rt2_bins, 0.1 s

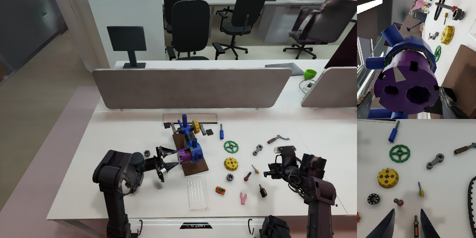R 222 -332 219, 70 7 -71, 10 -100 0, 29. L 309 76 139, 25 -97 0, -24 -7 -97, 77. Camera -120 72 890, 67 0 -74, -1 -100 0

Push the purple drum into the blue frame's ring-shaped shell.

0 128 128 128 128 128 128 167 129 126 128 128 128 128 148
